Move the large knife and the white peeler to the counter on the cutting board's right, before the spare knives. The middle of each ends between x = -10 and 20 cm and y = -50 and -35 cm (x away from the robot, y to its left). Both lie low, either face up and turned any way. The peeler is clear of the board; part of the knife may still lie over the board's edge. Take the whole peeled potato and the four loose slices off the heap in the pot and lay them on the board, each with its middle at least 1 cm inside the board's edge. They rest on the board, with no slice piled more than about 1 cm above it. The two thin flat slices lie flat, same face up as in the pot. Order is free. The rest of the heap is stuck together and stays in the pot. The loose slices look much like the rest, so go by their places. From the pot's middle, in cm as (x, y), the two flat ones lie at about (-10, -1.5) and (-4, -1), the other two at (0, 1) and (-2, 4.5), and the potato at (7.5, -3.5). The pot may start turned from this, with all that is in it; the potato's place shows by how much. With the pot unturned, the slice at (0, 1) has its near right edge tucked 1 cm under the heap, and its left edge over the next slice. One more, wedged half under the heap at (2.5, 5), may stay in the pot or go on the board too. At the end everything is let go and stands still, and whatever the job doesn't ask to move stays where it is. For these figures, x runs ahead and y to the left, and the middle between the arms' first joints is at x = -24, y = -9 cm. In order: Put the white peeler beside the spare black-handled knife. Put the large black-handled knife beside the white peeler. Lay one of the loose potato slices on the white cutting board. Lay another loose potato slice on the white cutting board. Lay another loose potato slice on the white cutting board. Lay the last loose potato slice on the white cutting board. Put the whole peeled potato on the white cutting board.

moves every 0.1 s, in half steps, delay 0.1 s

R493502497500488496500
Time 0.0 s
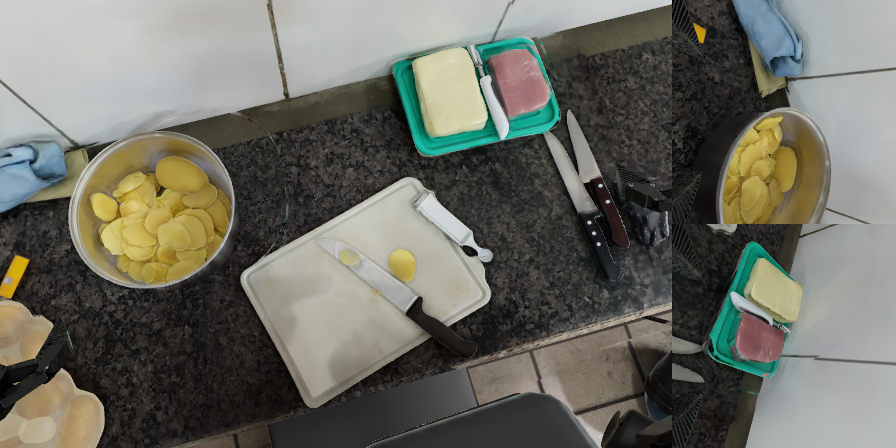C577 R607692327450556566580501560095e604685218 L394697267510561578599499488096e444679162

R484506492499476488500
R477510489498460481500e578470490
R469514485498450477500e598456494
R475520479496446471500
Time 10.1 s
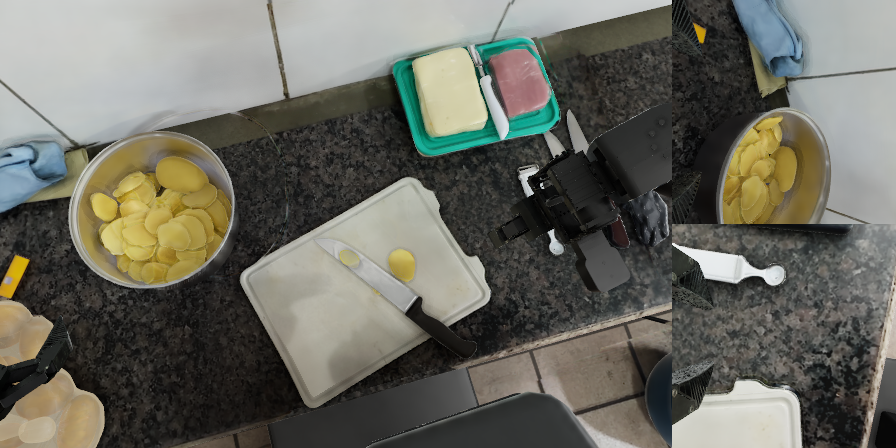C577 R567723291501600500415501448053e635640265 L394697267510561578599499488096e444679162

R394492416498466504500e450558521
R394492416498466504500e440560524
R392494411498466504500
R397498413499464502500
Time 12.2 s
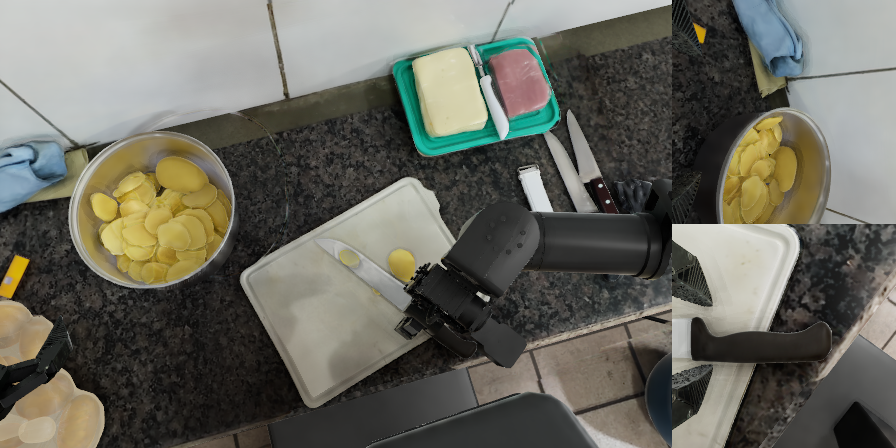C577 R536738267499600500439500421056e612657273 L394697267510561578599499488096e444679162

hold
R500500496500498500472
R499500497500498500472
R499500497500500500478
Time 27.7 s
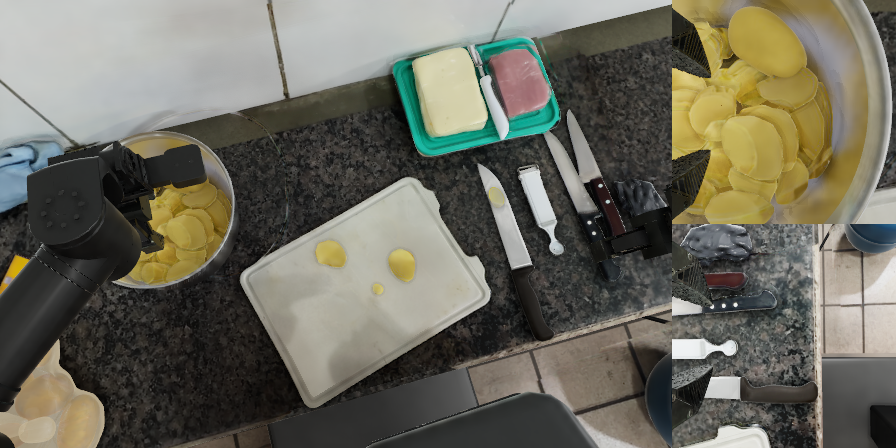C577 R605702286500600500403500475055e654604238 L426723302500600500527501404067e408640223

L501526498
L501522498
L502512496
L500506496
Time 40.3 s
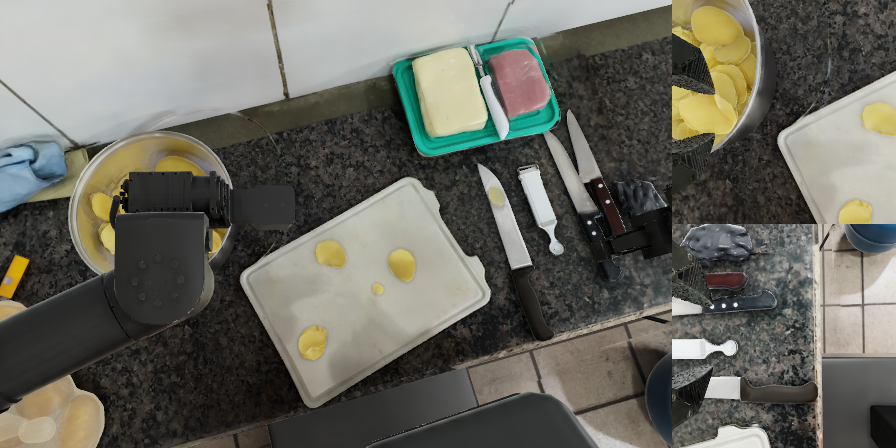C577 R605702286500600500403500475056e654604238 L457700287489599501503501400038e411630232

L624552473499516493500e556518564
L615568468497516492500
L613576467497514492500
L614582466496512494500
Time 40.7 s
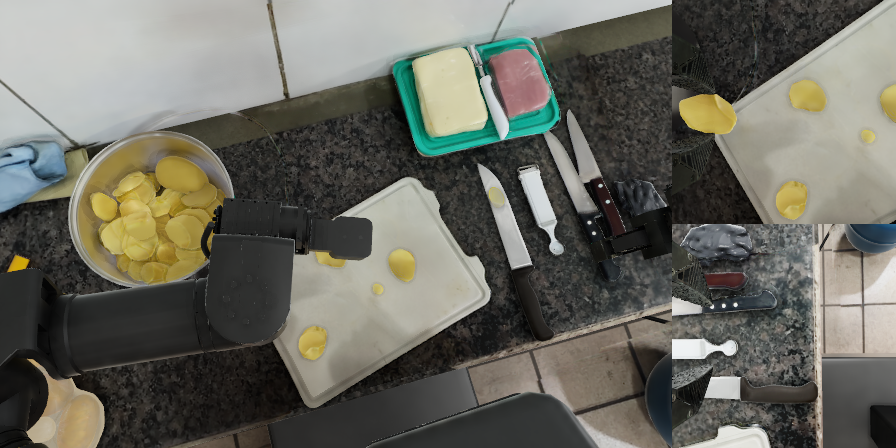C577 R605702286500600500403500475056e654604238 L481711283495600502493502400038e422636243

L614582466496512494500
L606580468496512494500
L597580469496512494500
L561574478497506496500
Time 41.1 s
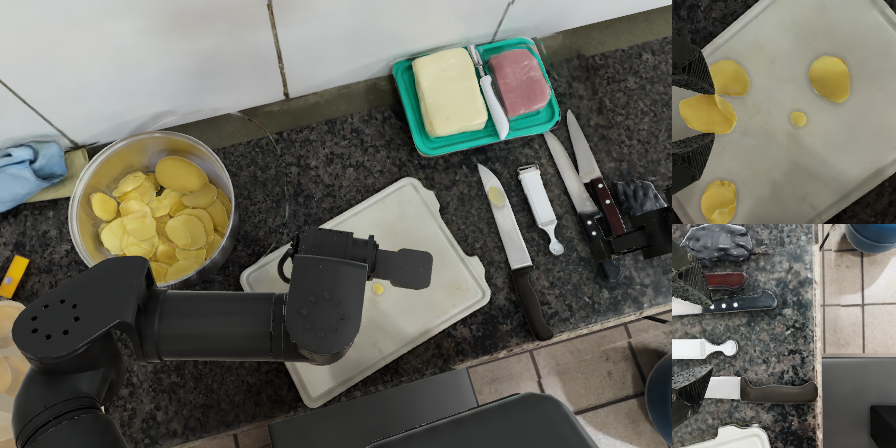C577 R605702286500600500403500475056e654604238 L503727278500600502485502401038e435649247

L529570485
L508552493
L503536493e503532479
L502516496498500499514e501520485
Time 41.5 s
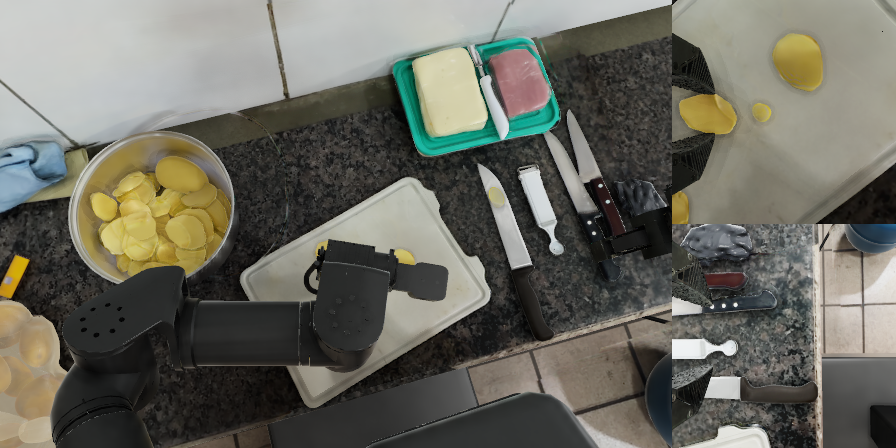C577 R605702286500600500403500475056e654604238 L506736277500600502484502401038e440656246

L499510493498500499512
L498502499500500500509
hold
hold
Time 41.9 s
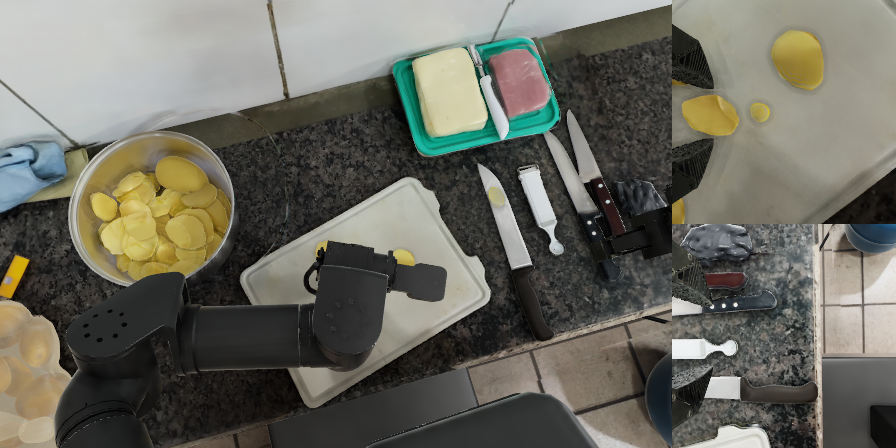C577 R605702286500600500403500475056e654604238 L506737276500600501484501401048e440657245

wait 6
L495476502498502499500
L488450503499504497500
L449430513499518493500
L417424516494532490500
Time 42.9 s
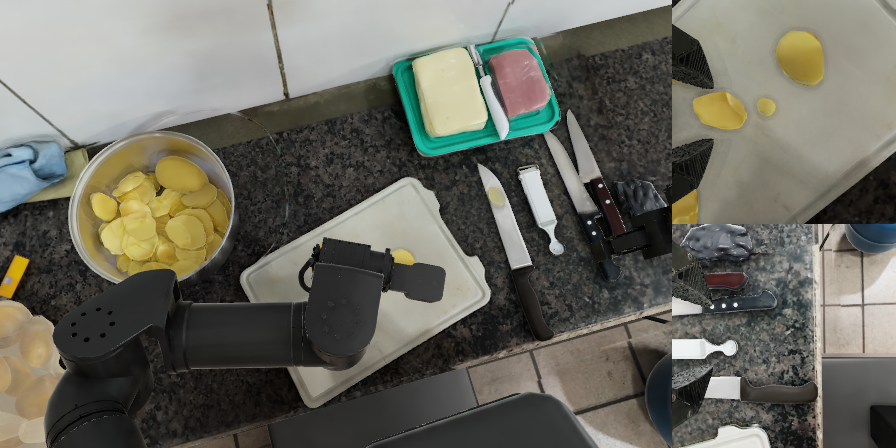C577 R605702286500600500403500475056e654604238 L503730275503600497477498403048e433652242

L390420525494534488500
L390418527495536487500
L385418527494534488500
L384418529494534488500
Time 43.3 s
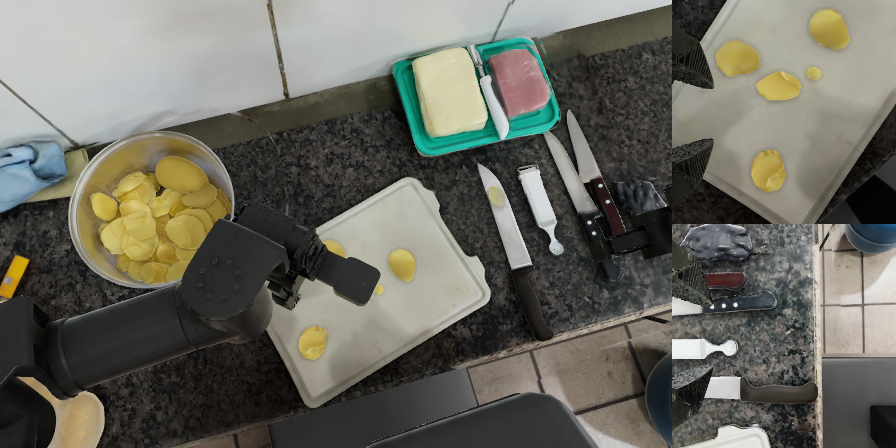C577 R605702286500600500403500475056e654604238 L482715277510599488450494414048e413640231

L382422528494536488500
L380426529494538488500
L375444529494536488500
L368458530494532490500
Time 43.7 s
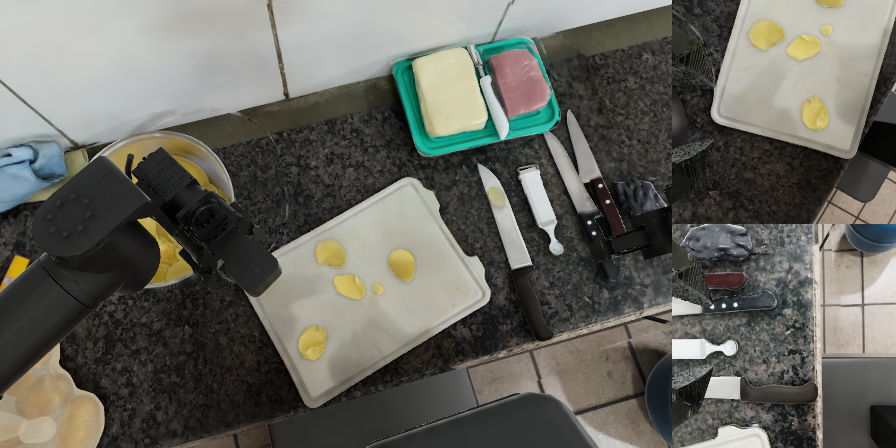C577 R605702286500600500403500475056e654604238 L460701280514596478425496434048e406632225

L382516524492534489515
L401564522493538488515
L436594505489534490528
L460598501489528490521e563536572
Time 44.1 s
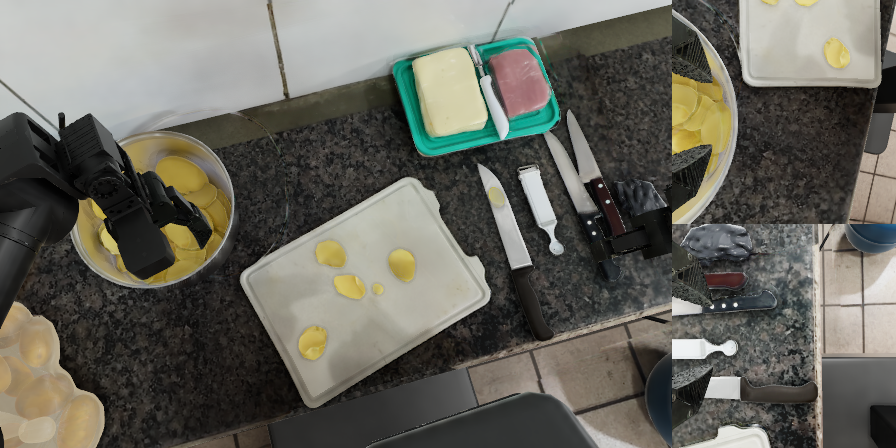C577 R605702286500600500403500475056e654604238 L440712283515593468409500459069e411634231

L483580494494514495514e544522547
L487558490496500503505
L496526494
L502510496
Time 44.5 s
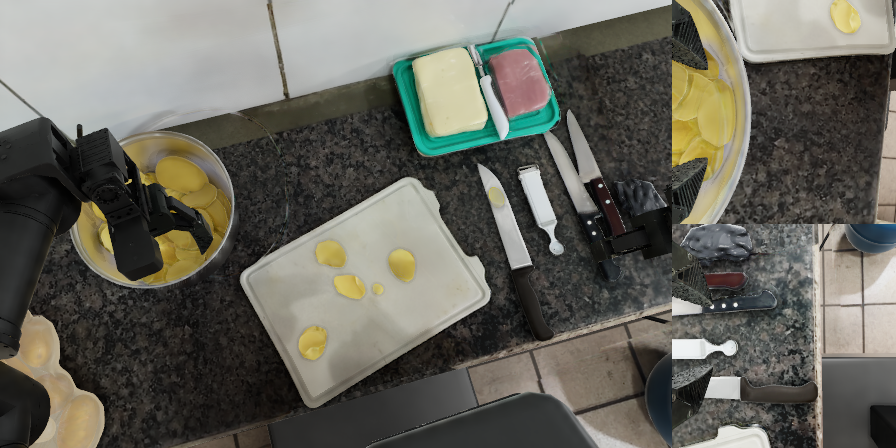C577 R605702286500600500403500475056e654604238 L438722281514592465407500462079e417638237

hold
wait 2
L502514496
L506526492
L506528487
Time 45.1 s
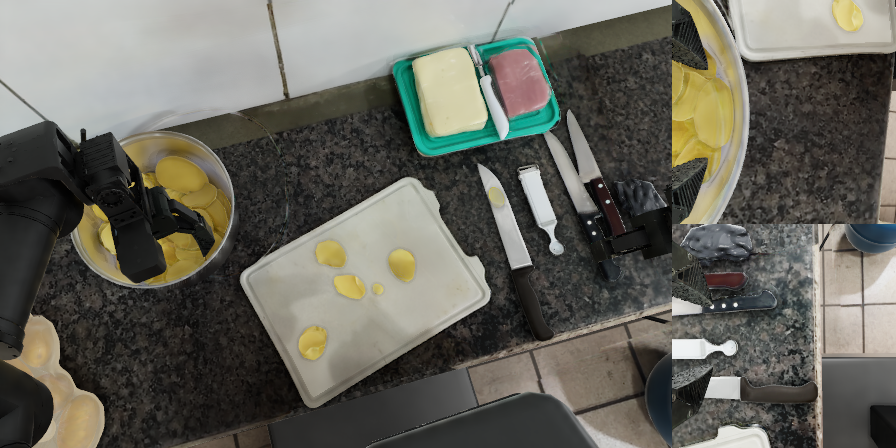C577 R605702286500600500403500475056e654604238 L438725281514593465408500462079e417639237

L507524490
L504514495
L503504499e500492504
L500500500501500498484e498488504
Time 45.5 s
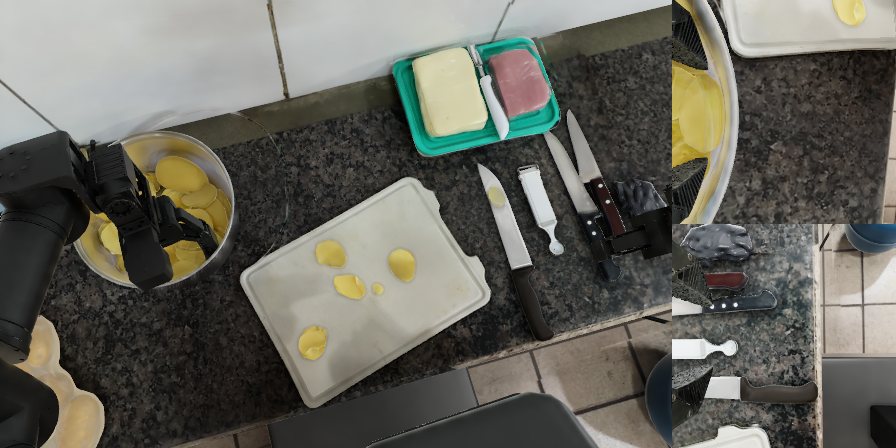C577 R605702286500600500403500475056e654604238 L440728279515592465408500462079e417641236

L496498500500502500484
L496498500500502500487
L497500501499500502493
L499488502500500500493
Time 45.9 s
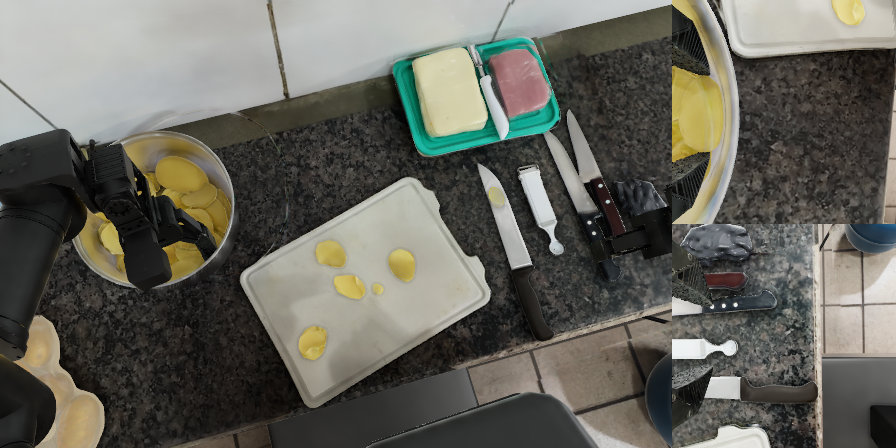C577 R605702286500600500403500475056e654604238 L439728280514592465407500463070e417639237

L500478504500500500493
L495464511
L493456514
L493472510
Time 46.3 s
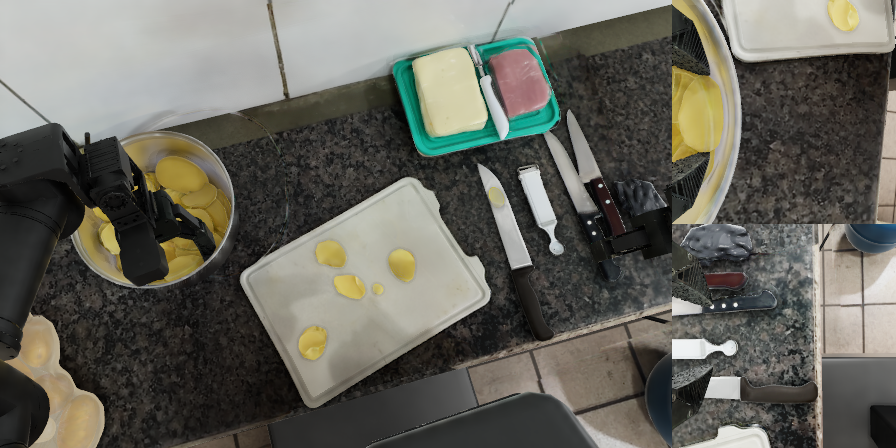C577 R605702286500600500403500475056e654604238 L439722281515592464407500462070e416637237

L496490505e496484503
Le496488503
hold
hold
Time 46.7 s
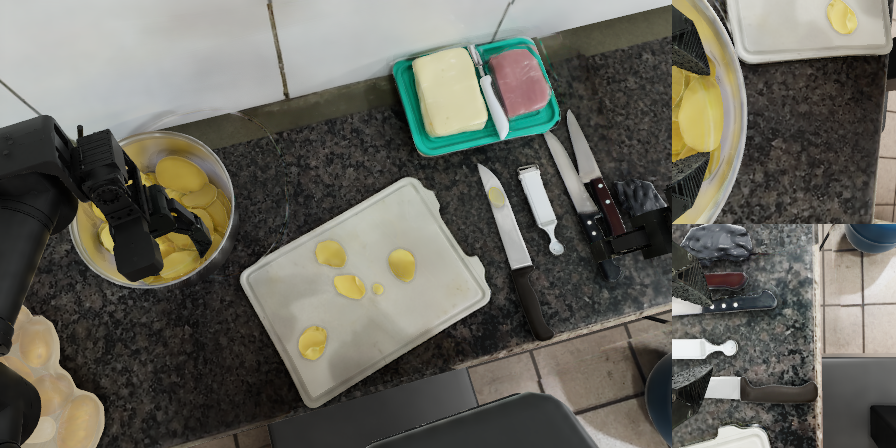C577 R605702286500600500403500475056e654604238 L438721281514592465407500462070e416635238

hold
hold
L498470508
L498440514
L513410510
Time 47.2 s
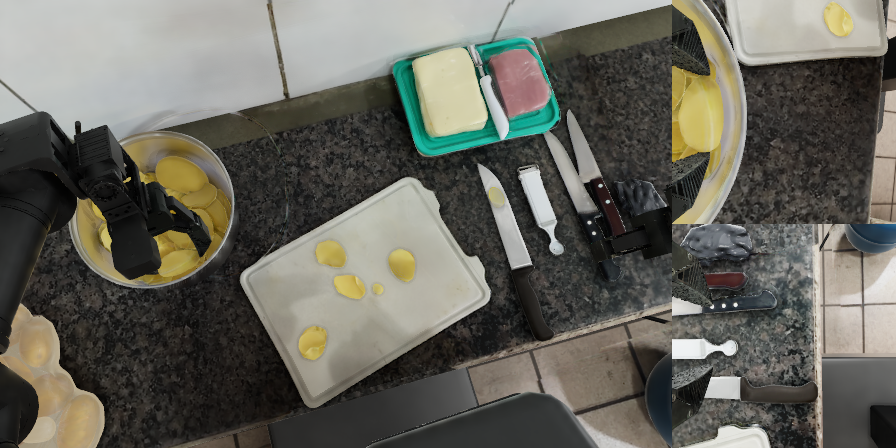C577 R605702286500600500403500475056e654604238 L438715283515592464407501463070e415632237

L530396497
L575430478e468440474
L608472463e479456479
L619510450
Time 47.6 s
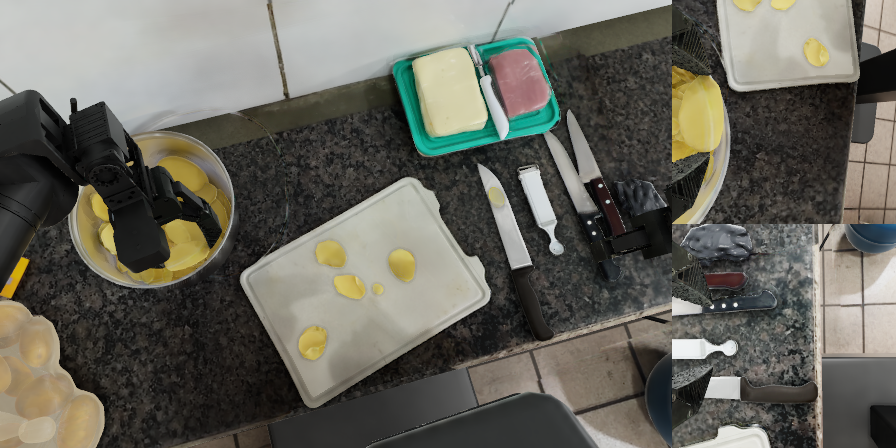C577 R605702286500600500403500475056e654604238 L452702280515592465408500461070e411624234

L617528449
L614548450
L614558450
L612564451
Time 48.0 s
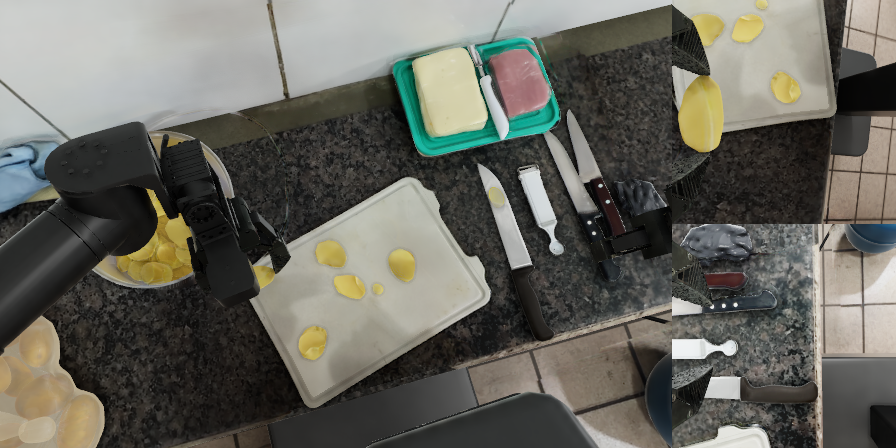C577 R605702286500600500403500475056e654604238 L475710271515593466408500461070e413625236

L612566451
L612568451e541562526
L613568450e548570525
L607566451
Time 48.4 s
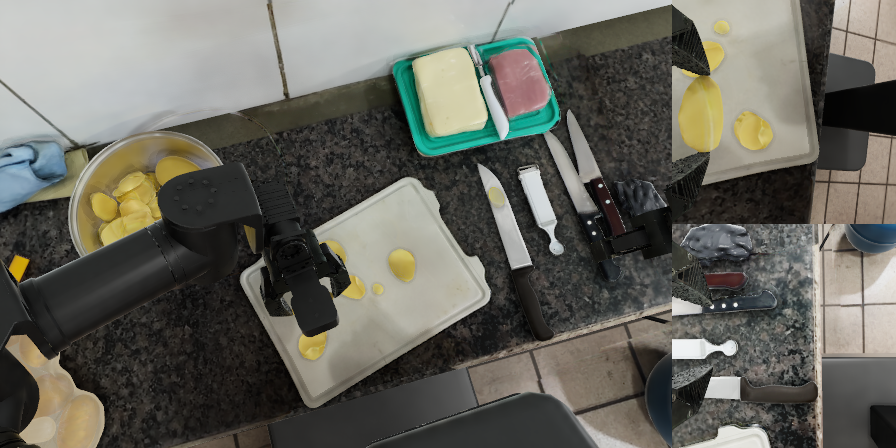C577 R605702286500600500403500475056e654604238 L497723264514593466408500462070e420634242

L598564456
L558564470
L526564482
L504548495
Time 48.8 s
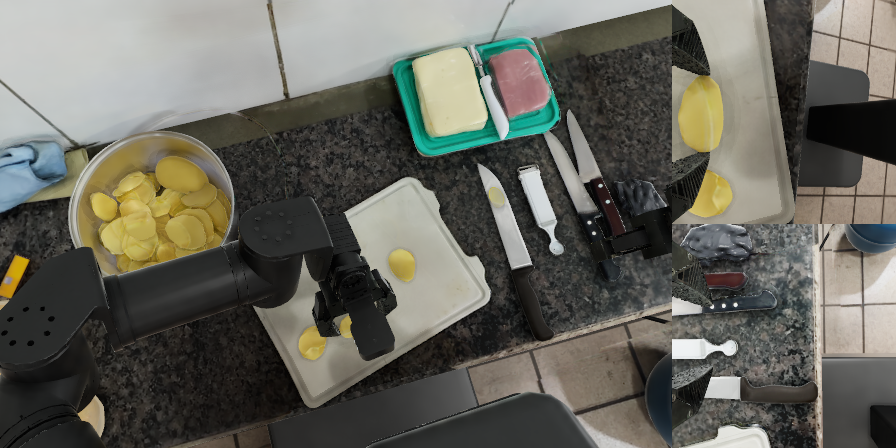C577 R605702286500600500403500475056e654604238 L511736258515593465407501462070e429644246

L503532495e508524493
L501516498500500500514e502516492
L502506496500500500511
L500500500500500500509
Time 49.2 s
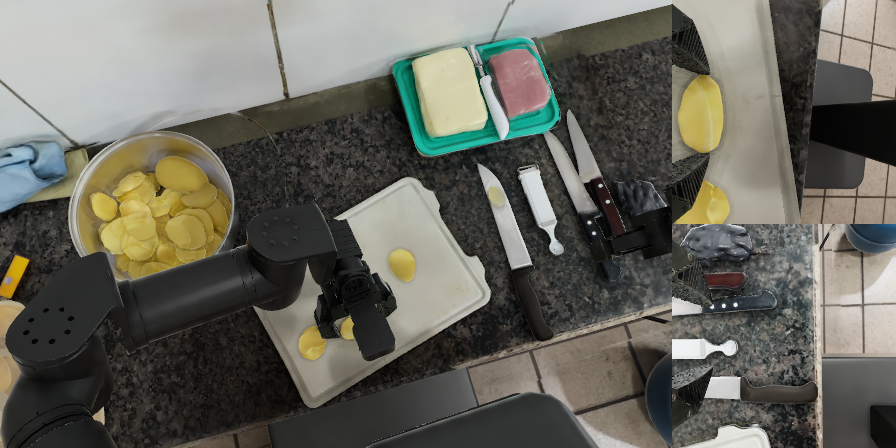C577 R605702286500600500403500475056e654604238 L511740258514593465407500463078e430647245

hold
hold
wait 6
L494474504503498499500
L487450509503496499500
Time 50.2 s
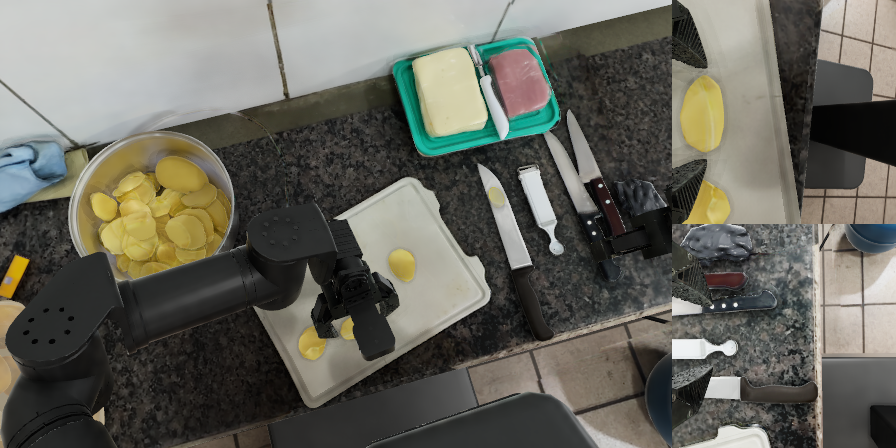C577 R605702286500600500403500475056e654604238 L511738257515593465407500462081e428645244

L455434538511484501500
L426434562518474500500
L407434573521470501500
L407432575521470501500e432466434
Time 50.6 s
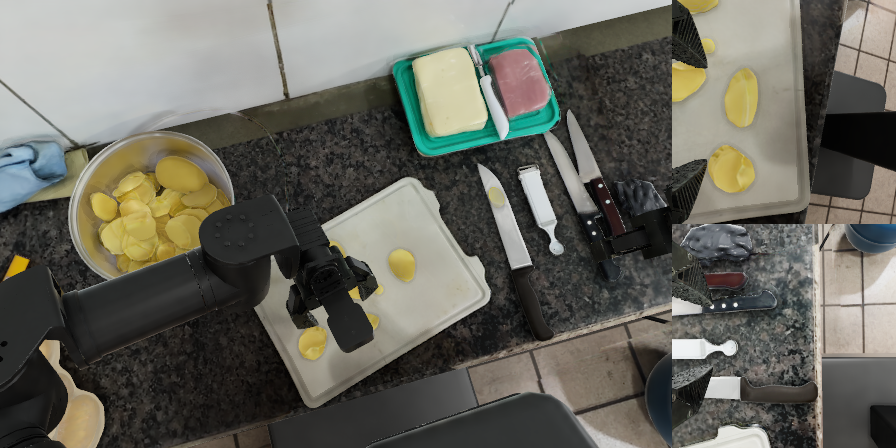C577 R605702286500600500403500475056e654604238 L498726267519595476414504449081e418639237

L408430576521470499500e441470434
L409434574521468499500
L407434575522468500500
L407432575522468500500
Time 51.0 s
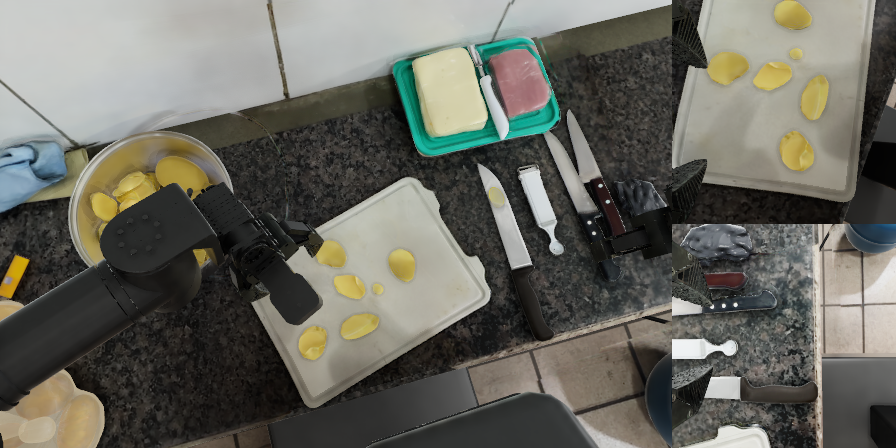C577 R605702286500600500403500475056e654604238 L479713282522597495427513433081e407632225

L401440577521468501500
L400448579521468501500
L395478581520470501500e486500464
L392504583518470500500e492514474
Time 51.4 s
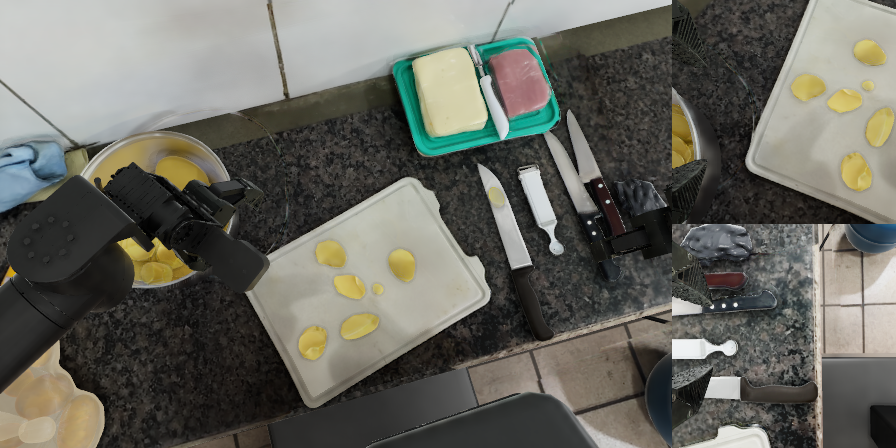C577 R605702286500600500403500475056e654604238 L459703298520597514443524421081e402628217

L396536574518468500486
L399550573520466501486
L411558562518468500479
L421560555515472501485
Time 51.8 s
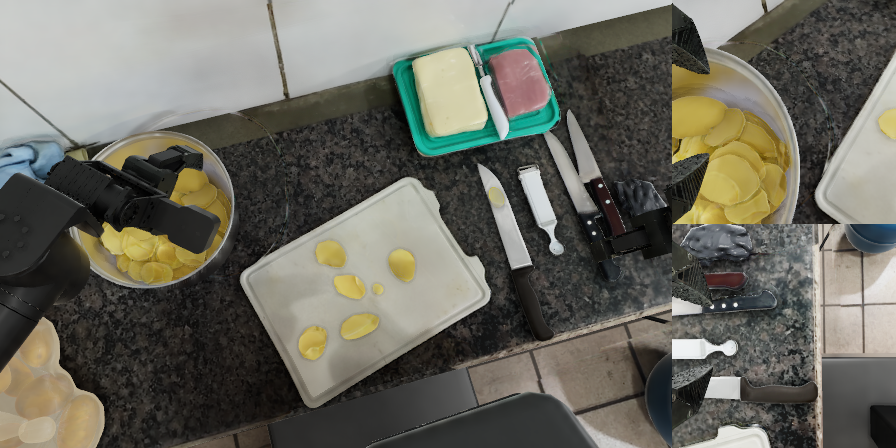C577 R605702286500600500403500475056e654604238 L439711314516593533462536415067e402631214

L456556537506484501491
L482552524
L498530513
L499512502
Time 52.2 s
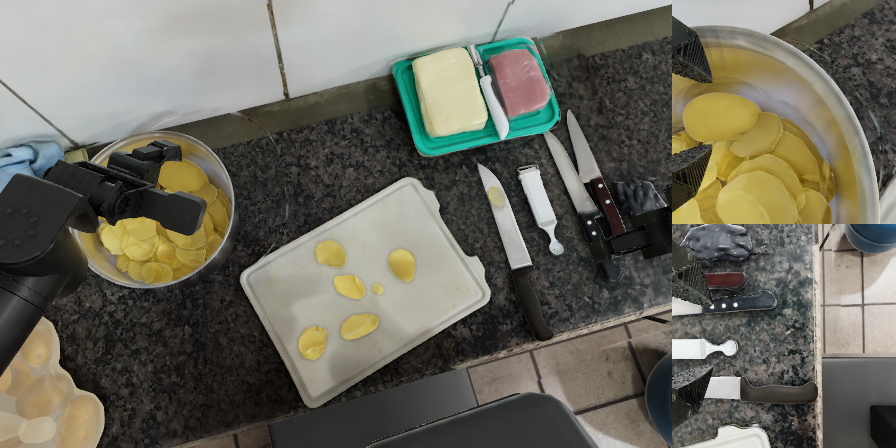C577 R605702286500600500403500475056e654604238 L433720320513592536468538413058e403634216

hold
hold
L503520508
L506538516
L507540512496502500500
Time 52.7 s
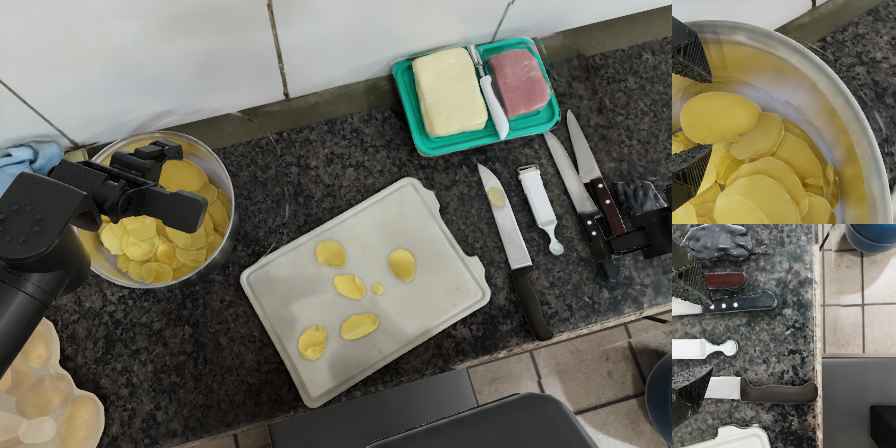C577 R605702286500600500403500475056e654604238 L433723322513592536468539413058e405635218

L505530509493502501500
L501518507492500503500
L502510505492500503500
L502506505
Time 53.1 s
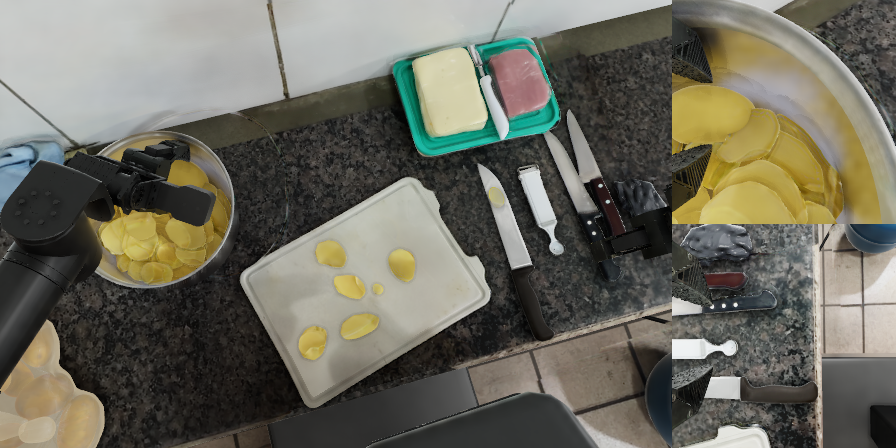C577 R605702286500600500403500475056e654604238 L434728323512594531467533412058e407637223

L501506503497500501500
L501502503
hold
L504500502500500500473
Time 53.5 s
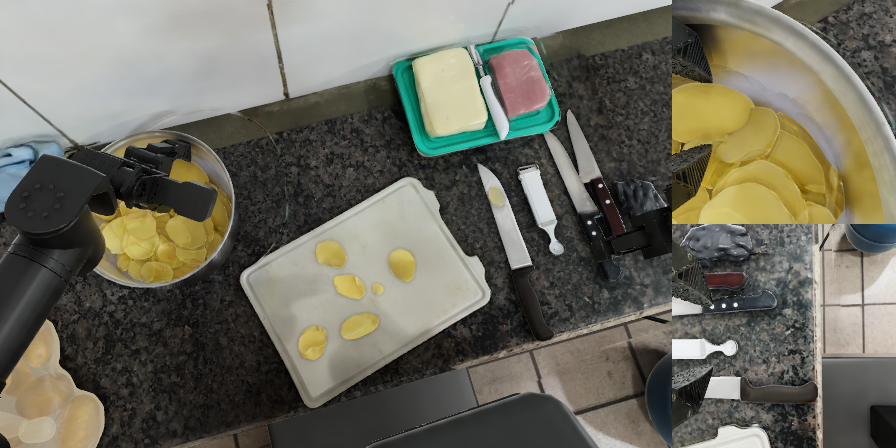C577 R605702286500600500403500475056e654604238 L434729323511595530467532411058e408638224

L504500502500500500473
L502500501500500500478
L500502500500500500479
L500502500500500500479
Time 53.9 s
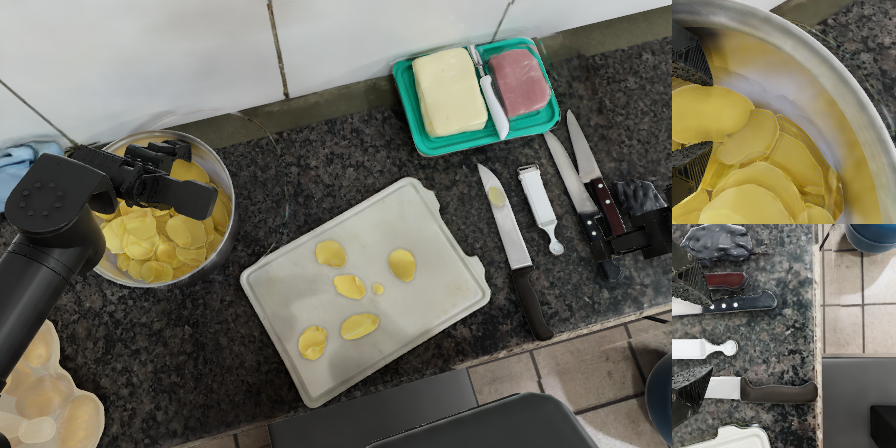C577 R605702286500600500403500475056e654604238 L434728323511595530467532411052e408638225

L500502500500500500479
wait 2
L500498500
L501494503
L498494504500496500490
L497492505
L497492505500494500490
L499492506500494500490
L499490506502494501490
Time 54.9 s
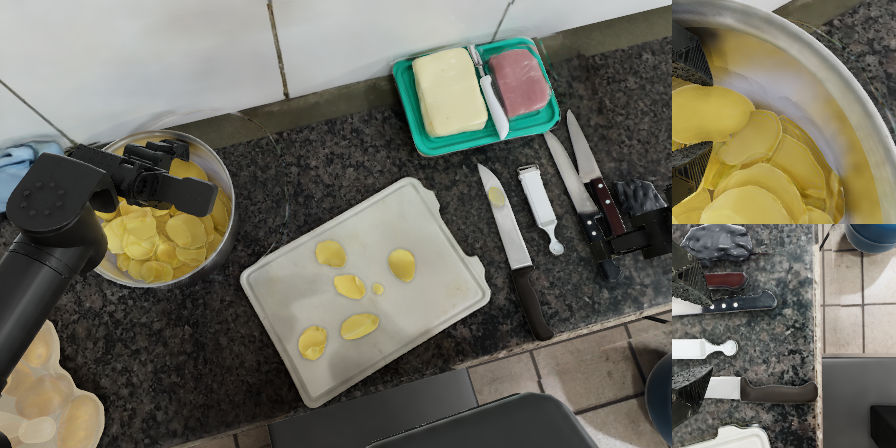C577 R605702286500600500403500475056e654604238 L433728323510595530471531410052e408638225

L500490504
L500492504
L498492504
L498494504
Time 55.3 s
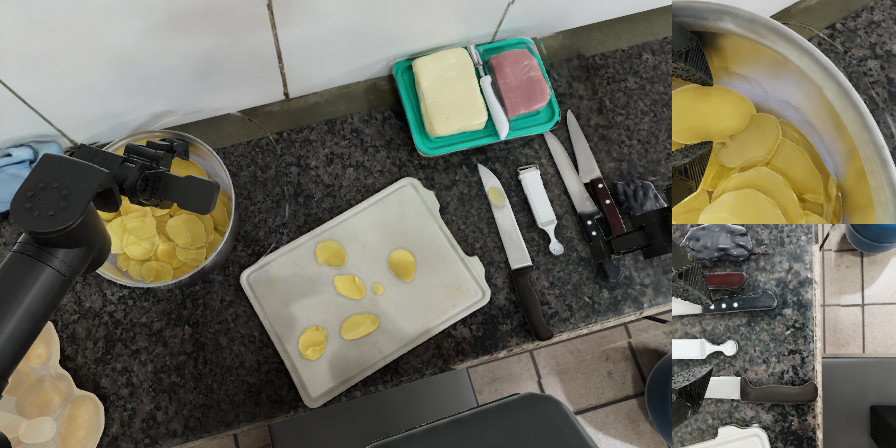C577 R605702286500600500403500475056e654604238 L433728324509595530472531409052e408638225

L498494504
L498494504
L498494504
L498496504
L501496503
L501496503
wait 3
L499496502
L499494502
L500492500
L500490500
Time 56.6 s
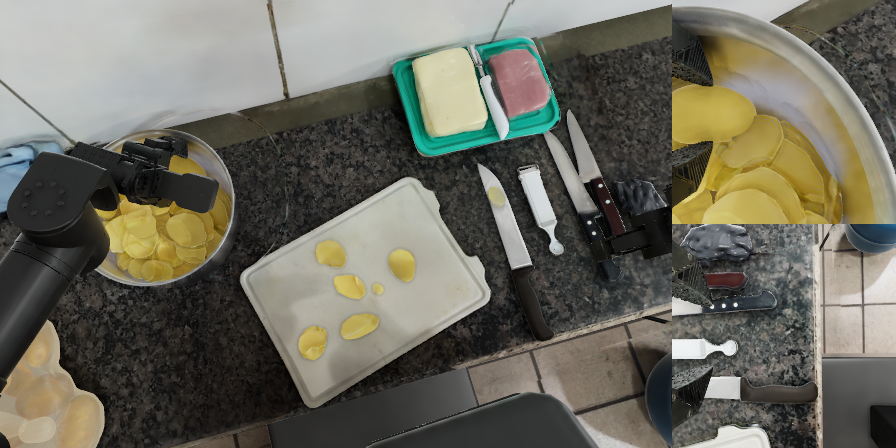C577 R605702286500600500403500475056e654604238 L433726324509595530472532409052e408637225

L500486500
L500484500
L499480497
L499478497501498498490
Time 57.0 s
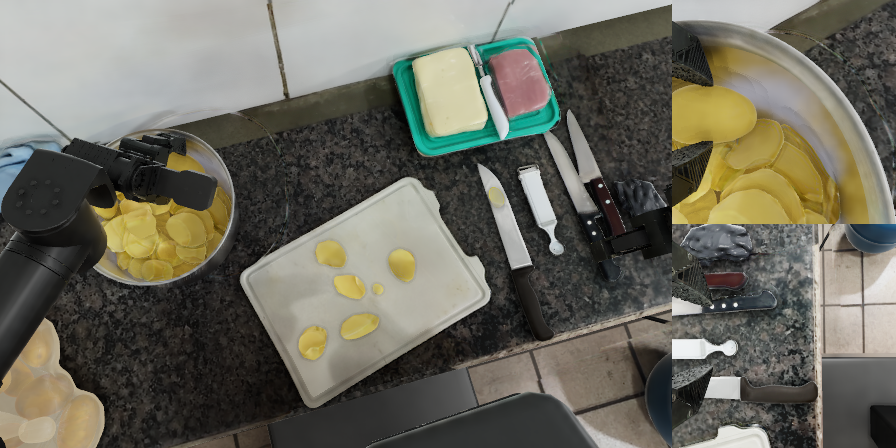C577 R605702286500600500403500475056e654604238 L433723324509595531472532410052e407636224

L498474495504498497490
L497472492
L500456482497508501490
L506442474495514502490
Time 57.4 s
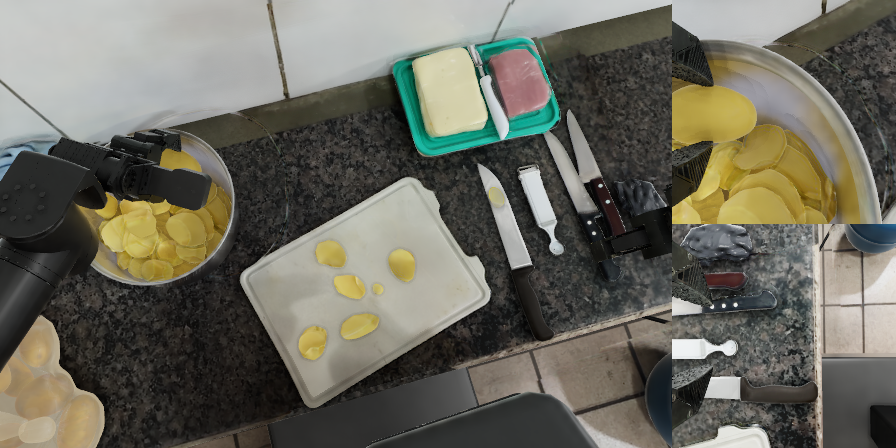C577 R605702286500600500403500475056e654604238 L433716323510594531471533410052e405633221

L528422460494508508490
L550412446491502514490
L581414437491502514490
L584420431492502516490e502498505
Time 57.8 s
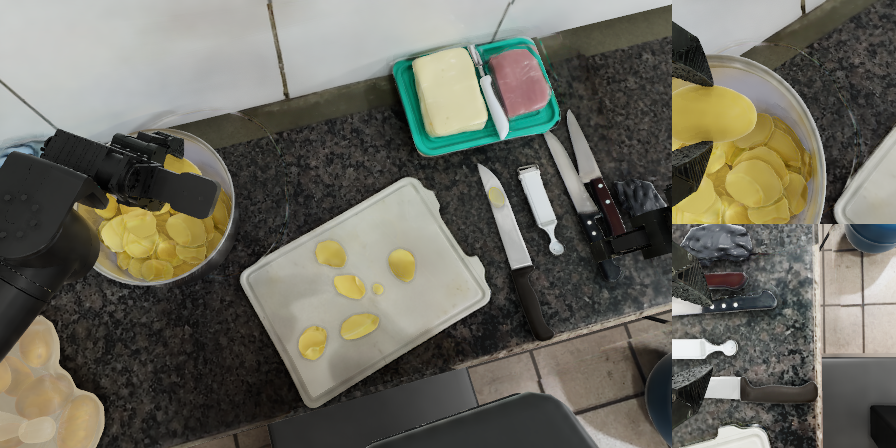C577 R605702286500600500403500475056e654604238 L441699313503597525467525409052e403629220

L595446421490502515490e511510519
L606468418490502513490
L609502410490502513490
L607520411490502515490
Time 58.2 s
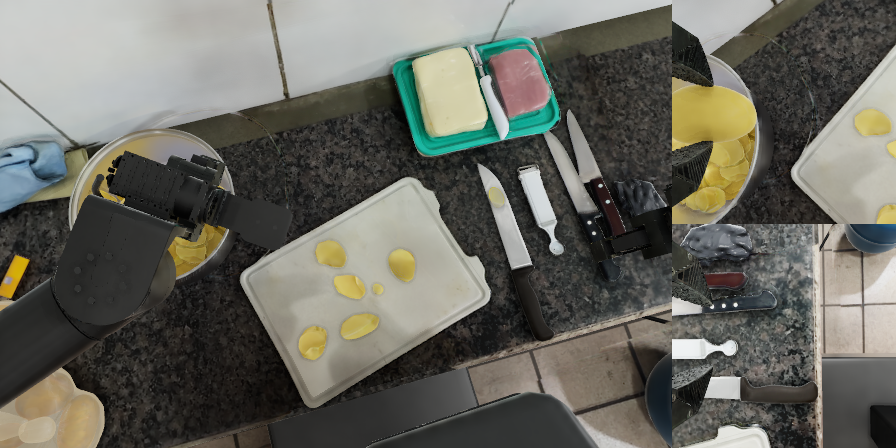C577 R605702286500600500403500475056e654604238 L459690298491597521466517407052e407630226

L598554411486504515490
L590576419486504515490e569508588
L573600426486500515490e579510589
L562606434489502519490
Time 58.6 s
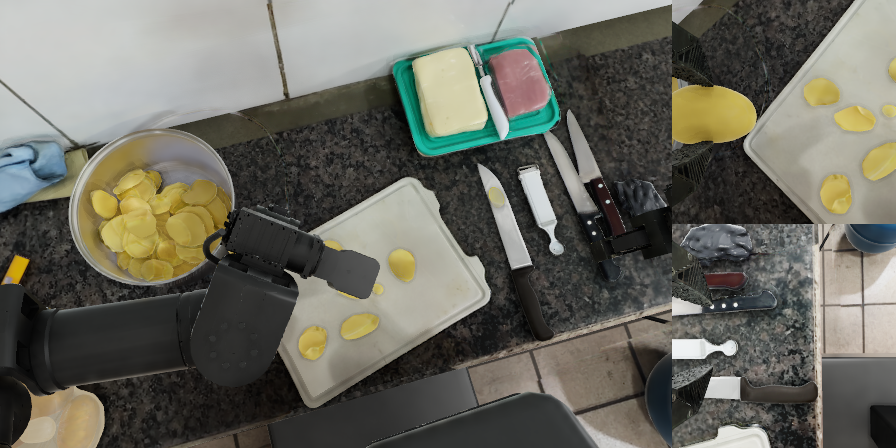C577 R605702286500600500403500475056e654604238 L477703283482597514465507406052e420634241

L547606443487500518490
L543604447488500516490
L523588466493500510490e561530529
L511576477494502504490e533526509
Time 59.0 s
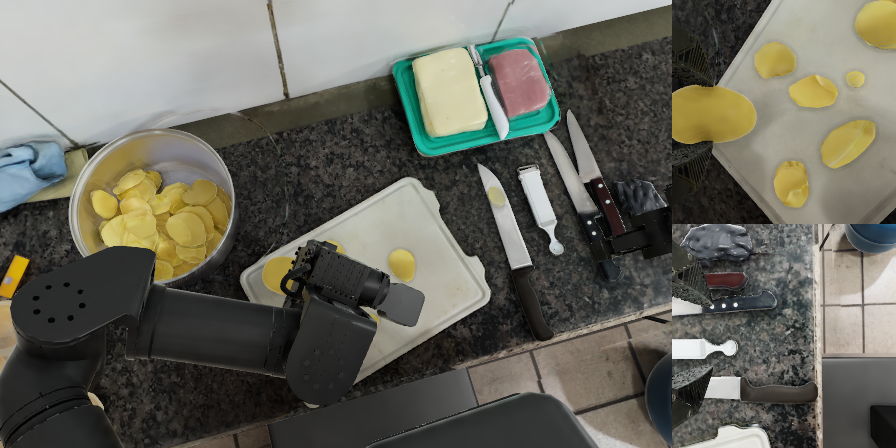C577 R605702286500600500403500475056e654604238 L486722275473596509465499406052e434639251

L498548490
L498534490
L498520490
L498510490
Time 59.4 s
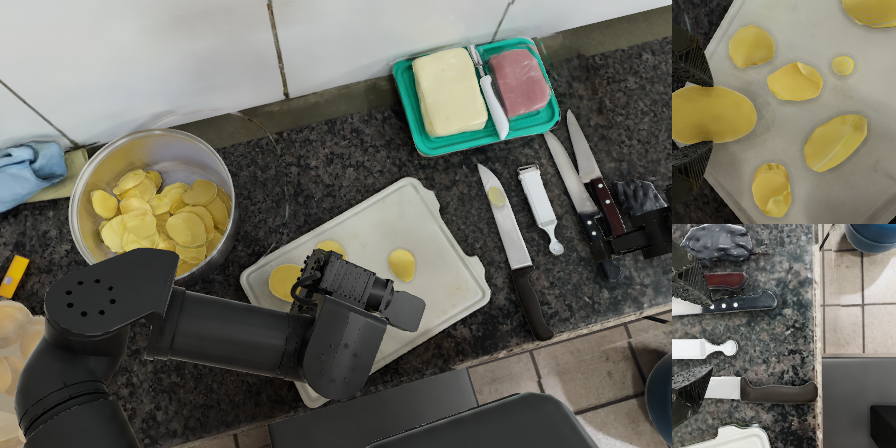C577 R605702286500600500403500475056e654604238 L486728275473596508465498406052e437642252

L497508492497500501520e507492508
L497508492497500501520e507490508
L495504493498500504517
L497504492499500502508
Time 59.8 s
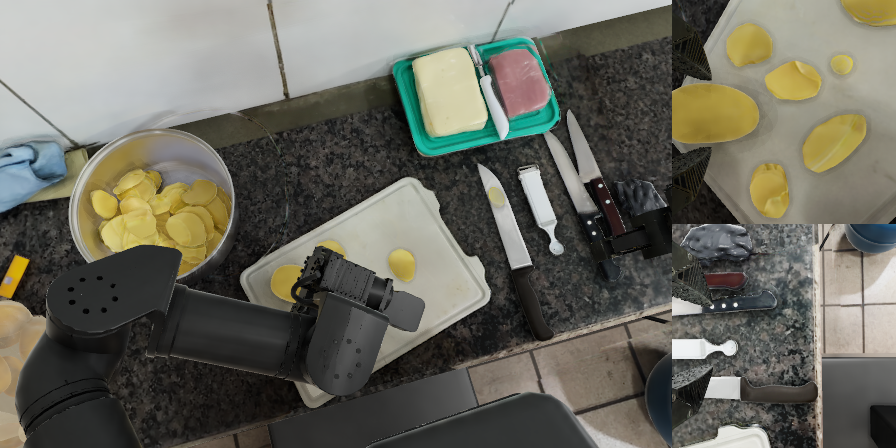C577 R605702286500600500403500475056e654604238 L486729275472596508465498406068e438641253

L496504494
L497502496
hold
hold
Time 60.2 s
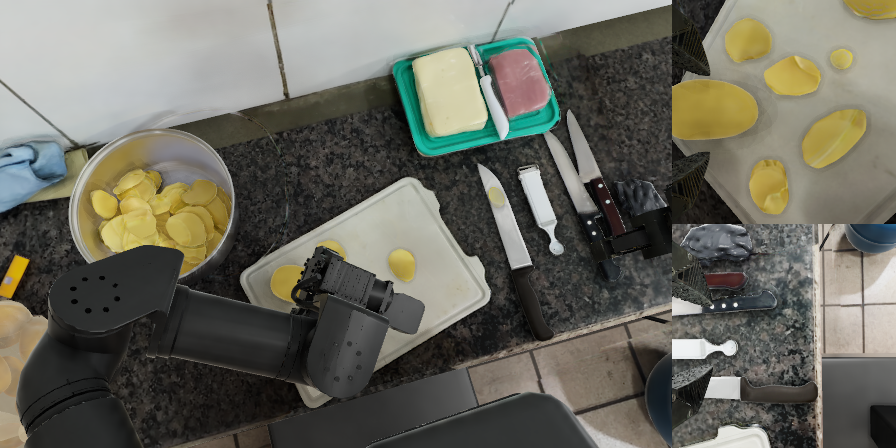C577 R605702286500600500403500475056e654604238 L486729274472596508465497406070e438641253

hold
L505478498500500500505
L511458496500500500505
L500436496497508496505
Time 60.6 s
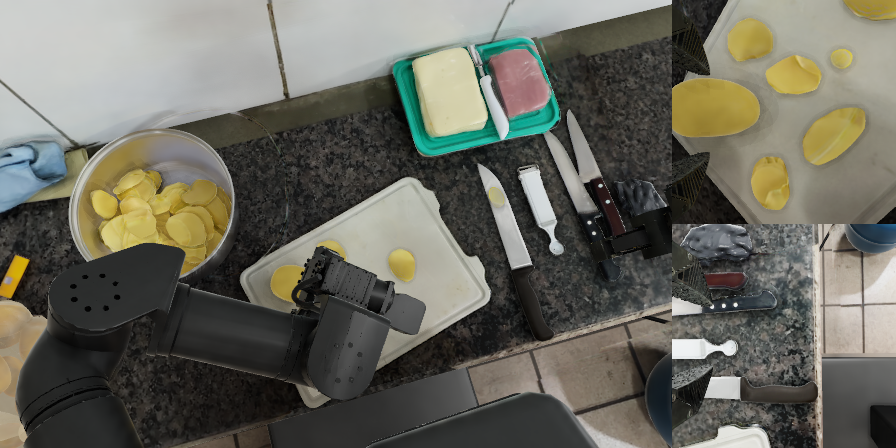C577 R605702286500600500403500475056e654604238 L487725273472596507466497406073e436638253

L485424490496516494500
L458410486496522489500
L443404480493526486500e378420422
L422416474494526484500e360422376
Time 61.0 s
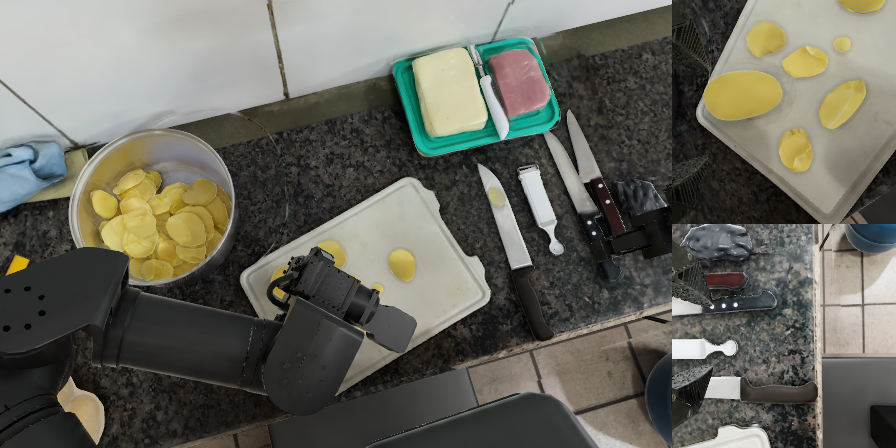C577 R605702286500600500403500475056e654604238 L480710268479598505451494413076e422628243

L413424474497530483500
L398446463493528483500
L393454464495526482500
L396464468496522485500
